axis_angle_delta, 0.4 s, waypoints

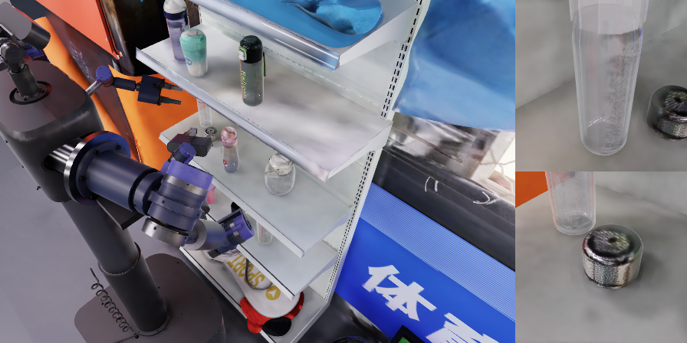R 478 134 505, 77 53 -35, 57 -82 0, 82. L 541 352 553, 72 -63 -31, -66 -75 1, 90. Camera -194 -886 1601, 47 47 -75, 71 -71 0

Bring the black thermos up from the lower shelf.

right position: -12.8 -6.4 -5.7; rotation: 0.84 0.53 0.12 19.5; gripper: 8.3
left position: -0.5 0.3 0.4; rotation: -0.38 0.92 0.10 0.5
